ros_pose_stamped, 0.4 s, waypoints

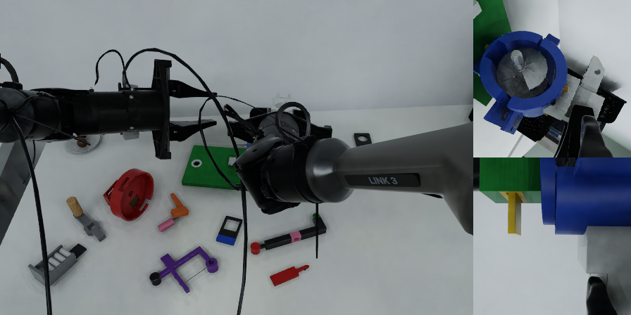R 464 -29 142, 91 -14 -40, 16 99 1, 32. L 467 86 163, 43 -82 -37, 54 -9 84, 35. Camera -12 20 547, 69 4 -72, 0 -100 -5
right_pose: {position: {x: 0.4645, y: -0.0286, z: 0.1417}, orientation: {x: 0.070, y: 0.834, z: -0.038, w: 0.546}}
right_gripper: {position: 0.0319}
left_pose: {position: {x: 0.4675, y: 0.0862, z: 0.1631}, orientation: {x: 0.739, y: 0.374, z: 0.010, w: 0.560}}
left_gripper: {position: 0.0353}

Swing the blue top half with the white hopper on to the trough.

right_pose: {position: {x: 0.4547, y: -0.0270, z: 0.1330}, orientation: {x: 0.065, y: 0.819, z: -0.045, w: 0.568}}
right_gripper: {position: 0.0291}
left_pose: {position: {x: 0.4674, y: 0.0862, z: 0.1629}, orientation: {x: 0.739, y: 0.375, z: 0.010, w: 0.560}}
left_gripper: {position: 0.0360}
